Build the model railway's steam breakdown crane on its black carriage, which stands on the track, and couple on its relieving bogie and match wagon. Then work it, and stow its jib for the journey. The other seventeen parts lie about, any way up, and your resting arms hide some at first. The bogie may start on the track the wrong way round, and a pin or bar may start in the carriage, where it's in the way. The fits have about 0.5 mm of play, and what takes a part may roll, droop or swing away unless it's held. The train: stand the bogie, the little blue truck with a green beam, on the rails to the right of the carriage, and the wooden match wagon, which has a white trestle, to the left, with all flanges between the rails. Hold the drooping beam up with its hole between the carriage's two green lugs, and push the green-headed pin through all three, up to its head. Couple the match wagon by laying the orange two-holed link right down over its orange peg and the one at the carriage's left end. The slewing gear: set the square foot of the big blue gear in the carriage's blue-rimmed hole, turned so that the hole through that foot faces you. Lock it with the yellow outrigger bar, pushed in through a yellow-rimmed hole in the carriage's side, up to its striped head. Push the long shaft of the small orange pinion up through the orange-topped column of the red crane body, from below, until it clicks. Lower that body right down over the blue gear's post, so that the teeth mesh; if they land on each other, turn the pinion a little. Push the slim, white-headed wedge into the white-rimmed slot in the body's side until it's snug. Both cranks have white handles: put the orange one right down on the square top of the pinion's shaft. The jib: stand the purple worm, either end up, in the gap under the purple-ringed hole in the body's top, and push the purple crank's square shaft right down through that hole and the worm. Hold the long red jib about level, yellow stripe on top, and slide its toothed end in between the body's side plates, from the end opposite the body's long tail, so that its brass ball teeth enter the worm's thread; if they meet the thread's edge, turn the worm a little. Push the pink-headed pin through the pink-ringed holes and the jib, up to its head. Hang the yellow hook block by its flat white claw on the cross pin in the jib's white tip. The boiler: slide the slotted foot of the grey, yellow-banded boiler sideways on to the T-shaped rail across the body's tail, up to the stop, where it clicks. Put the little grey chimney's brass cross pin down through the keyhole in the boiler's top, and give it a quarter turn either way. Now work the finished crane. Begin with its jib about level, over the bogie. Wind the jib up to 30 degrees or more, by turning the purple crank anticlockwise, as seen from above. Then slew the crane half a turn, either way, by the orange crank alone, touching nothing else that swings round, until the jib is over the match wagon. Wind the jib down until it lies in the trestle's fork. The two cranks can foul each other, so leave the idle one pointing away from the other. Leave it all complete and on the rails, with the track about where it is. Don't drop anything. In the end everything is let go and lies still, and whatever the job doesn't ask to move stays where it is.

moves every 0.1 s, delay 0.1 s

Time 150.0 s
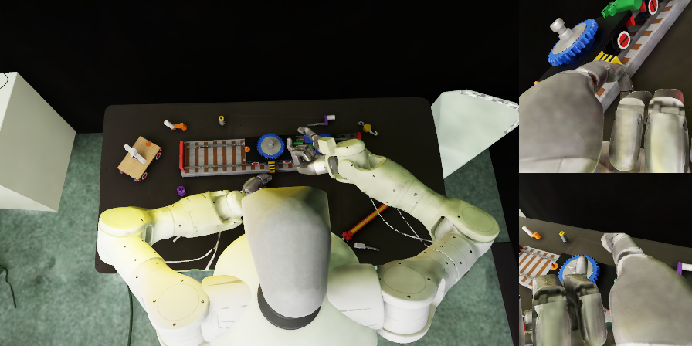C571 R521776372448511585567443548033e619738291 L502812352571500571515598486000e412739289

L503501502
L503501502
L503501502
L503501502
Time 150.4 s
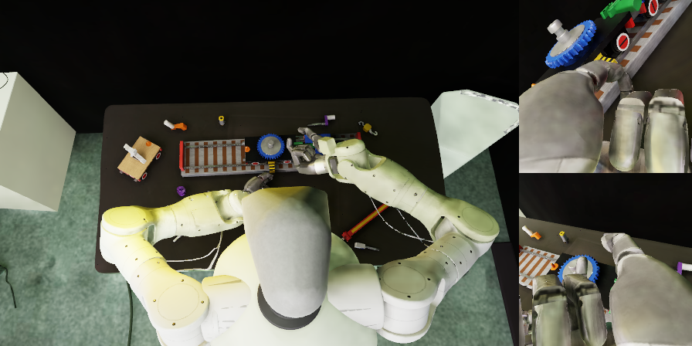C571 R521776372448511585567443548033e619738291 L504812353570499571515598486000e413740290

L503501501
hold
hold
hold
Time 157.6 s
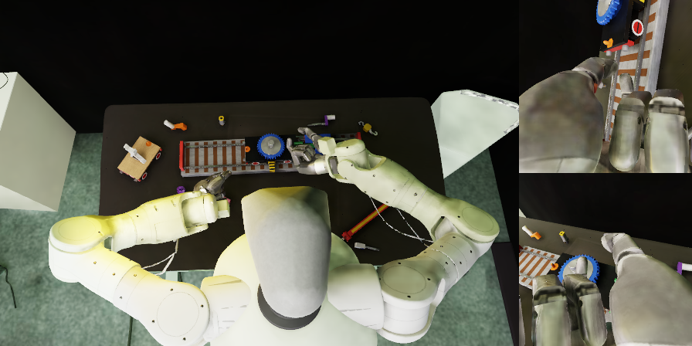C571 R521776372448511585567443548033e619738291 L467798349572528564456589510012e395716278

L489499500501501503500
L487498501501501503500
L486499501501501503500
L486499501502501503500
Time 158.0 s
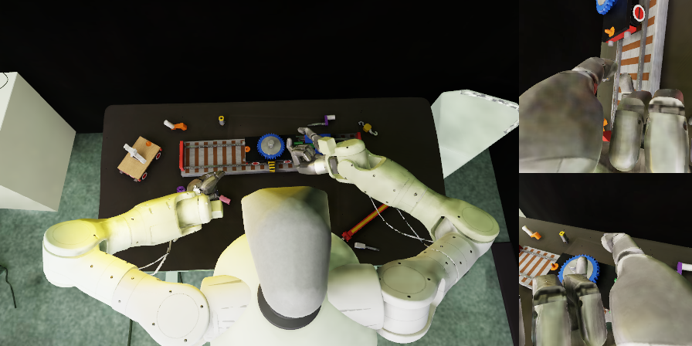C571 R521776372448511585567443548033e619738291 L462798349571531563452587512012e394714275

L486499500502501504500e498491497
L486499500501501504500e498490497
L487497502501501503500
L488499501501500502500
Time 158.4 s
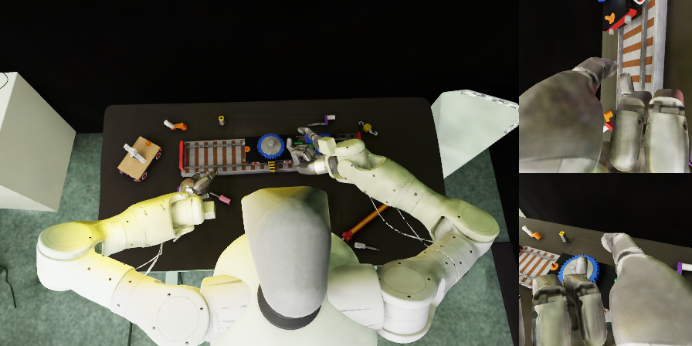C571 R521776372448511585567443548033e619738291 L456797349570533563448584514012e393711273

L488499501501500503506
L487499501501501504506
L486499501501501504500
L486499501502501503500
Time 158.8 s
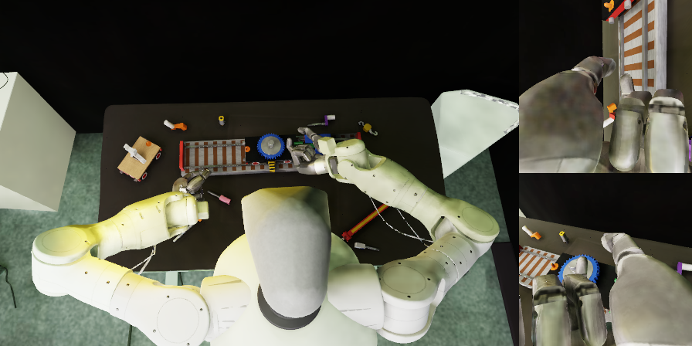C571 R521776372448511585567443548033e619738291 L451797350569536563443581516017e391710270

L486499501502501503500
L486500500501501503500
L486499501501501503500
L488499501501501503500
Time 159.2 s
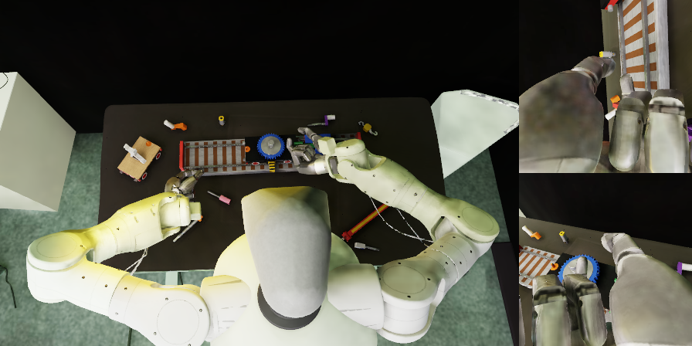C571 R521776372448511585567443548033e619738291 L445796350568538562440578519017e390709267

L488499501501501503505
L487500501501501503505
L486500501501501503500
L486500501501501504500
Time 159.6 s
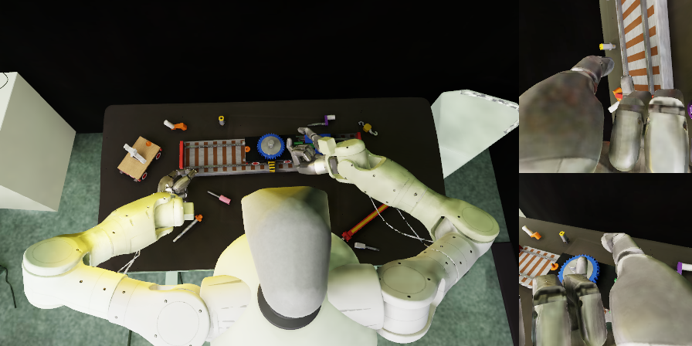C571 R521776372448511585567443548033e619738291 L439796350568540562437574521020e389708264

L486499501501500504500
L486499501502500503500
L485500501502501503500
L488500501501501503500
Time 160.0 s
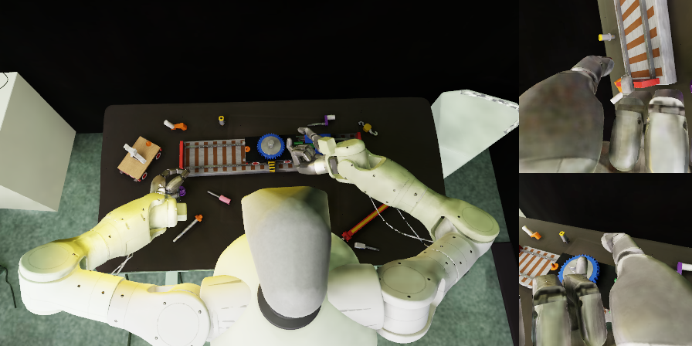C571 R521776372448511585567443548033e619738291 L433796350566542562433570523020e389708262

L488500501501501503500
L487500501501501503500
L486500501501501504500
L486499501501501504500
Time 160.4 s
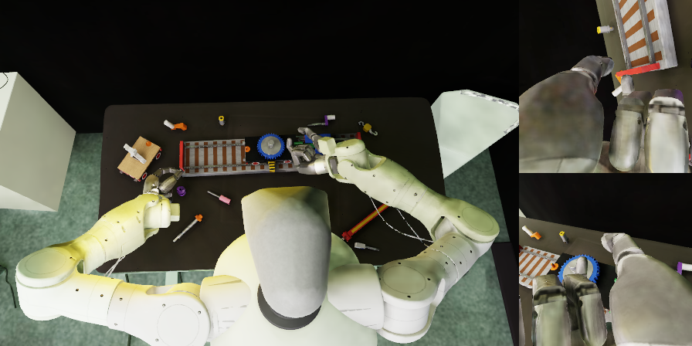C571 R521776372448511585567443548033e619738291 L428796350565545562430566526020e388708259

L486500501501501503500
L486500502501501503500
L486500501502501504500
L489500501501500503500
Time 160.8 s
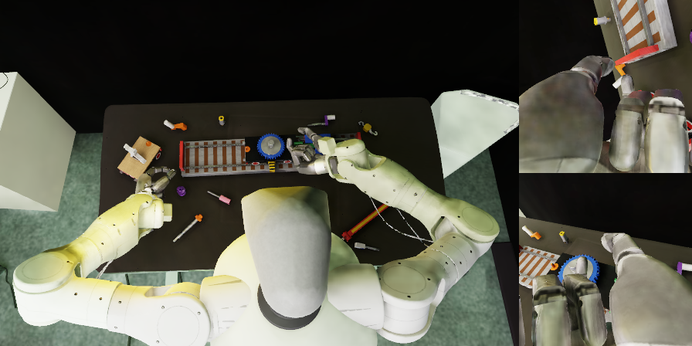C571 R521776372448511585567443548033e619738291 L422796351563547562426562528020e387708257

L489500501501500503507
L487500502502501504507
L485500502502501504505
L486500502501501504500
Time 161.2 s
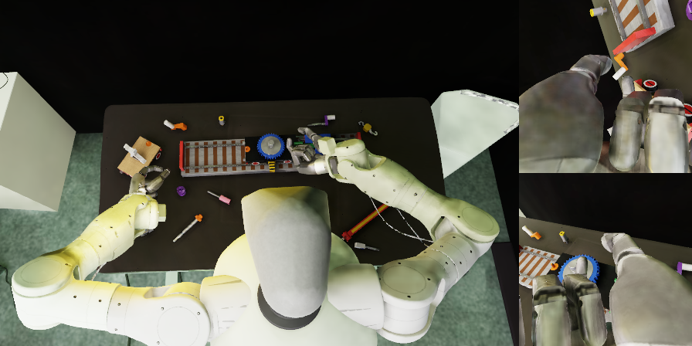C571 R521776372448511585567443548033e619738291 L416796351561549562423557530027e387708255

L486500501501501504500
L486500501501502504500
L486501502501501504500
L489500502501501503500
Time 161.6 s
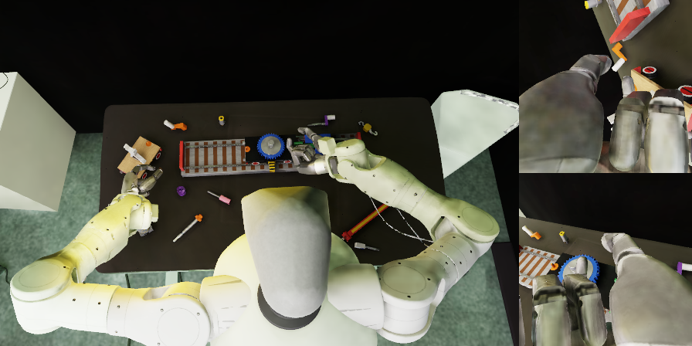C571 R521776372448511585567443548033e619738291 L410796351559552562421552532027e387708253

L489500502502501503500
L487500502502501504500
L486501502502501505500
L486501503502501505500
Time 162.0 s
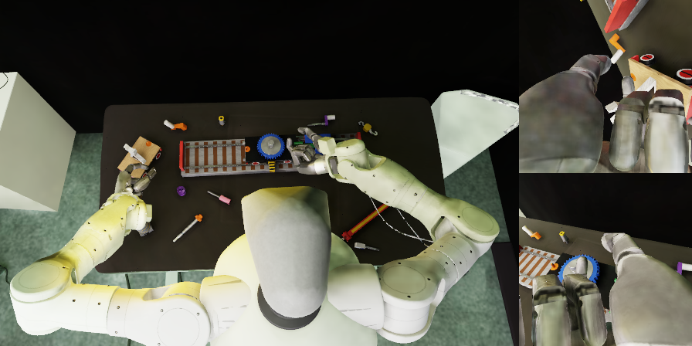C571 R521776372448511585567443548033e619738291 L405796352557554563418546534027e387708253

L486501502502502505500
L487500502502502505500
L487500502502501504500
L487501504502501505506
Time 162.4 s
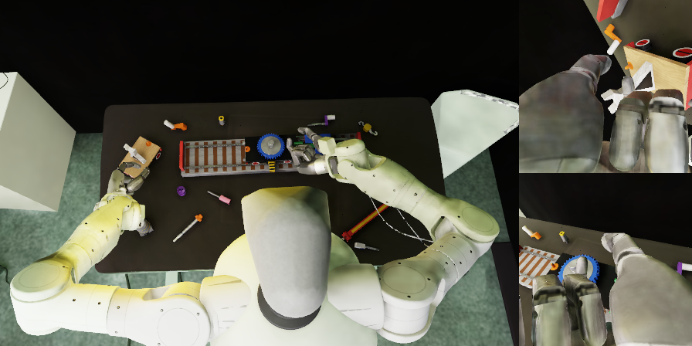C571 R521776372448511585567443548033e619738291 L399796353554556563416539537027e387708253

L488502504502502506506
L488501504502502506500
L489501503502501505500
L490501503502501505500
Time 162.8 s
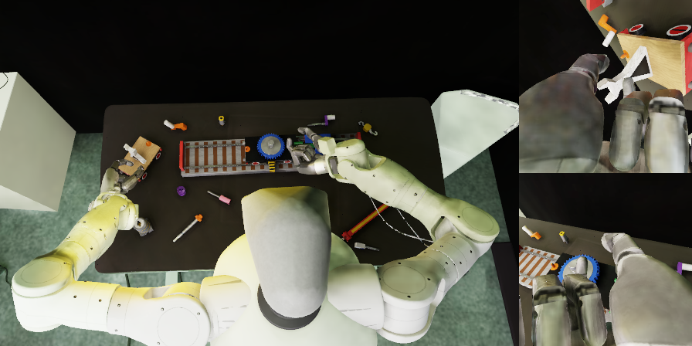C571 R521776372448511585567443548033e619738291 L394796354550558563414531540032e387708255

L491501503502502505500
L494500502501501503500
L495501502501501503500
L494501504502501505500
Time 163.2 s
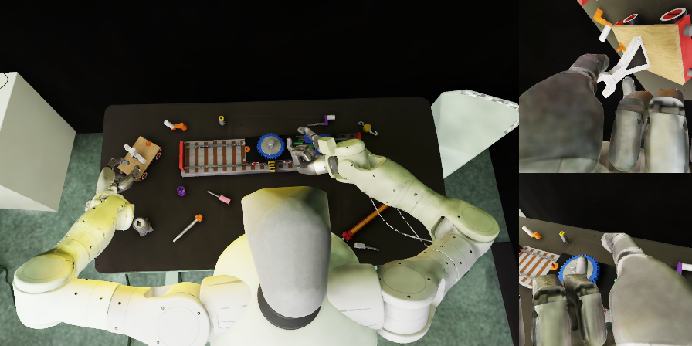C571 R521776372448511585567443548033e619738291 L391797355548560564413525542032e387708257

L495501504502501505500
L495501504502501504500
L495501503502501504500
L496500503501501503500
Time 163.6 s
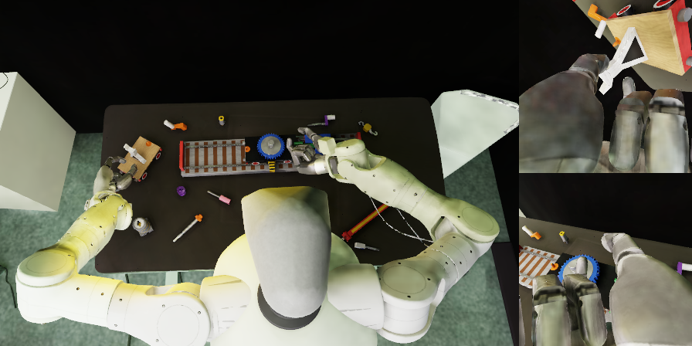C571 R521776372448511585567443548033e619738291 L388797356545561565412518544032e388708259

L497500503501501503500
L497501502501501503500
L497501502501501503500
L499500503501501503500
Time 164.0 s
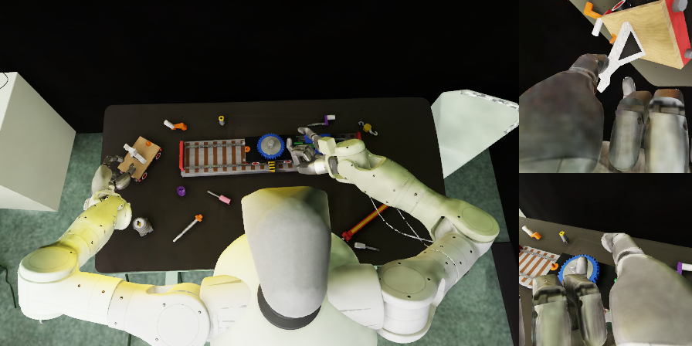C571 R521776372448511585567443548033e619738291 L387798357543563565412514545032e388708261

L500500504502501504500
L500501504502501504500
L500501504501501504500
L500501504501501504500
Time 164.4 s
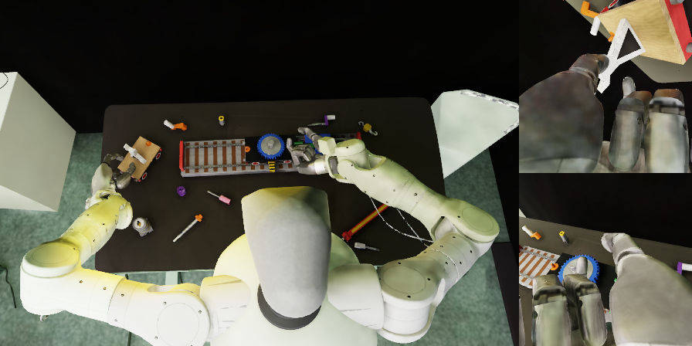C571 R521776372448511585567443548033e619738291 L387798359540564566412508547032e389708263

L500501503502502504500
L500501503502502504500
L500501504502501504500
L500500503
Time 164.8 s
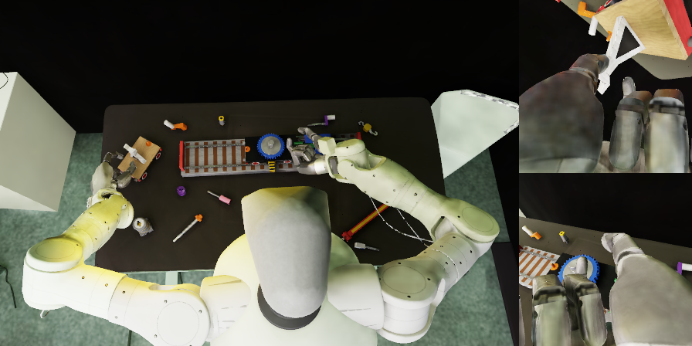C571 R521776372448511585567443548033e619738291 L386798360538564566413501549032e390709265

hold
hold
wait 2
L501500502
L502501503
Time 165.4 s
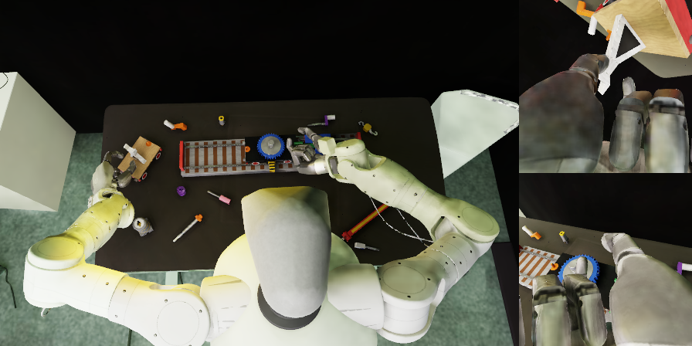C571 R521776372448511585567443548033e619738291 L387798361538564567413501549032e390709266

L502501503
L502501503
L502501503
L501500502
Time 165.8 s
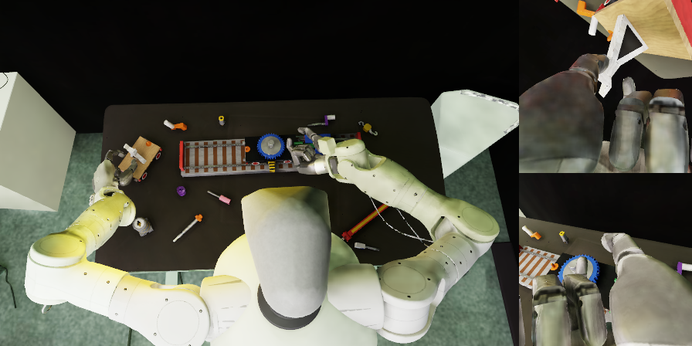C571 R521776372448511585567443548033e619738291 L387799362538564567413501549032e390709268

L501500502
L501500503
L502501503
L502501503
